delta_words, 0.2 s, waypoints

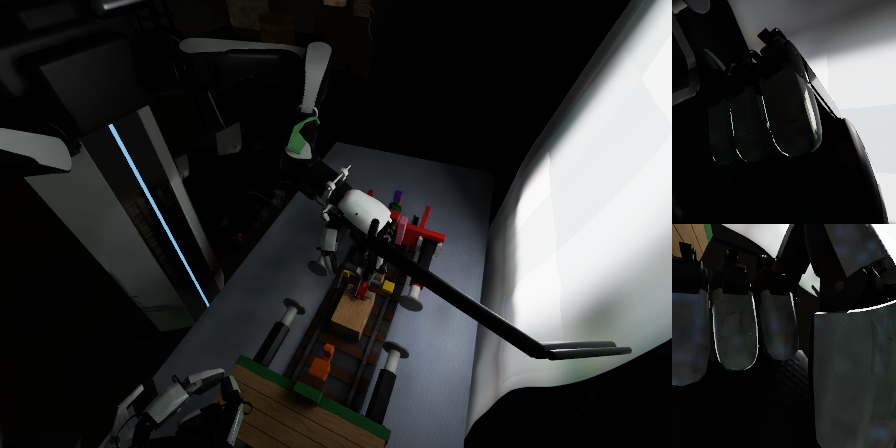R -154 459 140, 45 -20 87, -87 -34 37, 0, tips 39 81 64, 39 56 67, 23 74 8, 39 72 -5, 53 72 -17. L 28 493 339, -21 53 -82, 97 -2 -26, 47, tips 28 -109 74, 30 -36 77, 20 -74 9, 32 -73 -5, 47 -73 -20. Camera 679, 0 73 68, 100 0 0

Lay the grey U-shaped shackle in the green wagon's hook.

R left 12 down 25 near 34 tipnear 3 tipleft 1m500500500r500500500l500500500 L right 10 down 32 away 3 tipnear 1 ccw 1 tipright 4 close 47l500500500
